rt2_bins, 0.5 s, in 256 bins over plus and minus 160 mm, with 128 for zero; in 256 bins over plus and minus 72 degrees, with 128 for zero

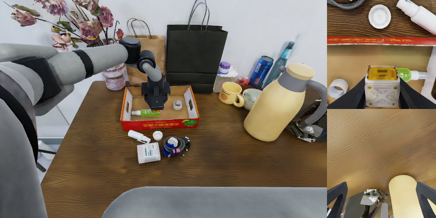R 250 -341 264, 0 0 -100, 50 87 0, 89. L 517 85 107, -5 2 -100, -8 100 2, 36. Base. Camera 62 58 554, 70 0 -71, 0 -100 1

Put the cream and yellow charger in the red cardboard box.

0 128 128 128 128 128 128 2 126 138 72 127 130 126 255 128 128 128
